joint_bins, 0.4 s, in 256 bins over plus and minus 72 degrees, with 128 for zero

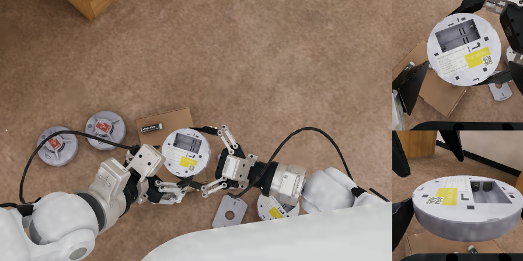R joints -63 58 -8 83 3 30 -21, 363 23 219, 49 86 -15, 86 -44 25, 97. L joints 2 -29 81 -119 -64 7 -19, 337 40 249, 39 -59 -71, -79 -61 7, 89. Camera 102 37 1192, 30 -5 -95, -16 -99 0

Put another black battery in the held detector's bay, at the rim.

121 118 131 134 142 129 123 146 124 122 130 143 141 134 150 79
